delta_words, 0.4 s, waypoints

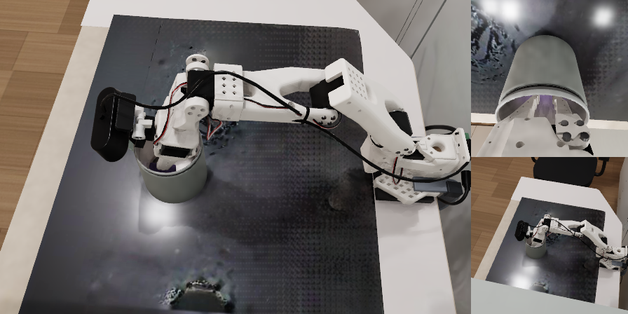R -96 461 231, -38 93 -1, 2 0 -100, 17. Camera 526, 0 89 45, 100 0 0

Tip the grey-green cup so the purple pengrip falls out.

R right 4 up 16 tipaway 0 open 1
